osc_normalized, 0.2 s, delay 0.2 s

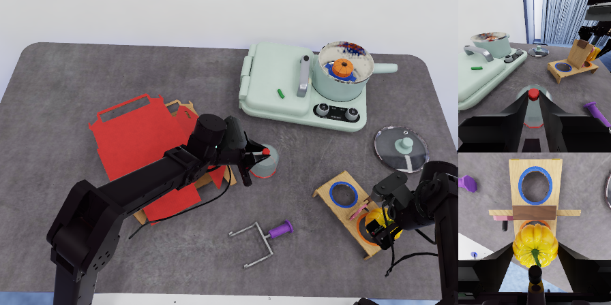R 216 -389 93, 10 8 -99, 54 -84 -1, 78. L 396 -117 117, 22 -89 -40, -97 -24 0, 19. Camera 0 2 850, 48 -4 -88, -2 -100 3

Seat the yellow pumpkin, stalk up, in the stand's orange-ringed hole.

[0.000, 0.003, -0.025, -0.013, 0.015, -0.003, -0.25, 0.000, 0.000, 0.000, 0.000, 0.000, 0.000, 1.00]
